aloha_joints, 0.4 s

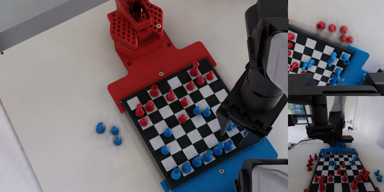R joints -29 67 33 -56 0 37, 113 -33 77, -1 1 -100, -92 -39 1, 30. Camera -13 210 785, 34 -20 -92, -50 -87 0
[-0.515, 1.170, 0.570, -0.983, -0.002, 0.653, 0.41]

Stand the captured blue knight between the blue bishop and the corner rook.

[-0.021, 1.244, 0.722, -1.014, -0.004, 1.055, 0.40]
